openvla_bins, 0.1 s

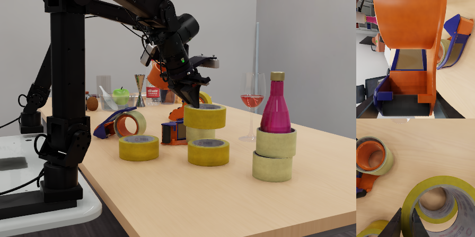R 40 -37 1026, 36 81 47, 60 19 -78, 12. L 8 -146 1251, 45 64 -63, -42 77 48, 60. Camera 288, 0 -98 -18

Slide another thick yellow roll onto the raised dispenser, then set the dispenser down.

120 112 133 136 119 133 0 128 128 128 128 128 128 54
